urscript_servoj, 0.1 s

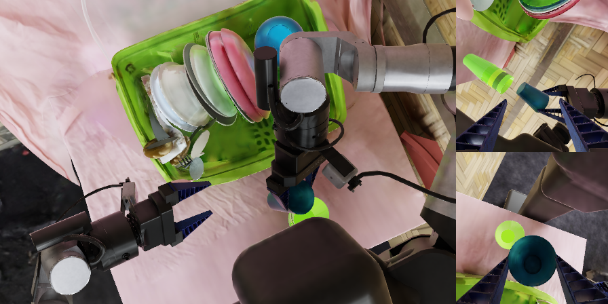R joints -105 -72 79 -110 -139 92 132, 202 -130 311, -57 13 -81, -25 91 33, 65. L joints -15 52 -9 -124 113 61 27, 276 24 281, 5 -95 -31, 52 -24 82, 78. Camera 134 48 1278, 20 -10 -97, -44 -90 0
servoj([-1.8256, -1.2499, 1.3798, -1.9133, -2.4223, 1.6010, 2.2976]) # right
rq_move(95) # right
servoj([-0.2580, 0.9095, -0.1624, -2.1628, 1.9750, 1.0582, 0.4758]) # left
rq_move(62) # left

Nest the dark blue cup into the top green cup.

servoj([-1.8396, -1.2355, 1.3870, -1.9052, -2.4221, 1.6145, 2.3169]) # right
rq_move(137) # right
rq_move(61) # left
